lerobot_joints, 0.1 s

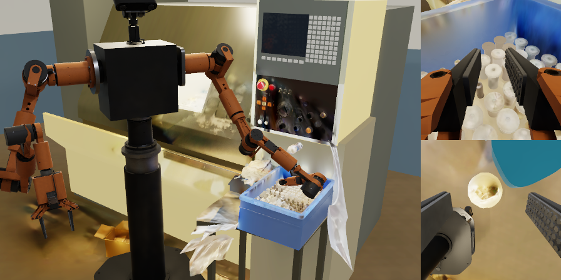R joints 117 -68 -83 -116 29 128 8, 366 -392 282, 25 4 -97, -1 -100 -4, 72. L joints 44 85 3 28 -75 101 -140, 155 642 138, -87 15 -47, 16 99 2, 26. Torso joints 58. Base. Camera 1553 -477 992, -83 43 -34, 46 89 0
{"right_j1.pos": 117.0, "right_j2.pos": -67.6, "right_j3.pos": -83.3, "right_j4.pos": -115.5, "right_j5.pos": 28.8, "right_j6.pos": 128.5, "right_j7.pos": 7.7, "right_grip.pos": 99, "left_j1.pos": 44.0, "left_j2.pos": 84.7, "left_j3.pos": 3.1, "left_j4.pos": 27.8, "left_j5.pos": -75.5, "left_j6.pos": 101.4, "left_j7.pos": -140.5, "left_grip.pos": 36, "t1.pos": 58.5, "forward.pos": 0.0, "left.pos": 0.0, "turn_left.pos": 0.0}

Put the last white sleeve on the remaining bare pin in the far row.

{"right_j1.pos": 117.0, "right_j2.pos": -67.6, "right_j3.pos": -83.3, "right_j4.pos": -115.5, "right_j5.pos": 28.8, "right_j6.pos": 128.5, "right_j7.pos": 7.7, "right_grip.pos": 99, "left_j1.pos": 42.3, "left_j2.pos": 87.8, "left_j3.pos": 4.2, "left_j4.pos": 36.4, "left_j5.pos": -76.6, "left_j6.pos": 101.1, "left_j7.pos": -131.3, "left_grip.pos": 46, "t1.pos": 58.5, "forward.pos": 0.0, "left.pos": 0.0, "turn_left.pos": 0.0}
